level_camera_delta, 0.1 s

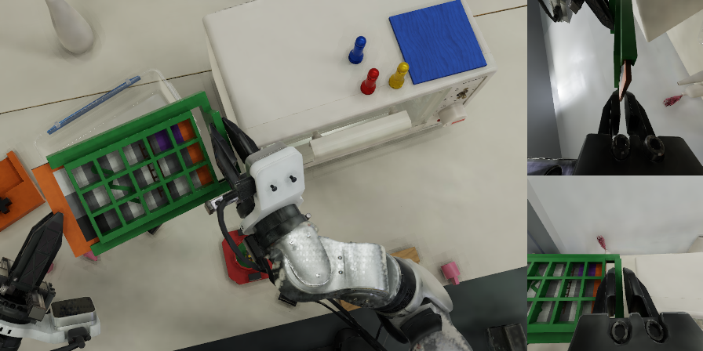R -44 572 198, -50 2 87, 85 18 49, 9. L -203 565 104, 45 -21 87, -42 81 41, 4. Camera 819, 0 97 26, 100 0 0

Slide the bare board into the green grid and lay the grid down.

R497500497500498501491 L507499505501499501496
